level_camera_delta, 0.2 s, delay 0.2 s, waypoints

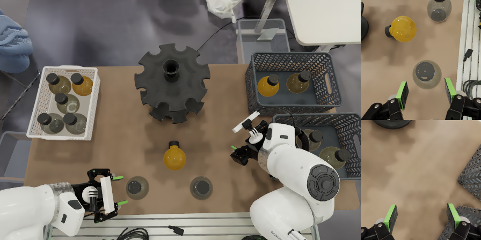R 213 754 184, -19 87 46, 78 -15 61, 85. L -179 728 22, 59 79 16, 26 0 -96, 64. Camera 862, 0 95 32, 100 0 0

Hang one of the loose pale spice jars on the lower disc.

L516519506500500500501
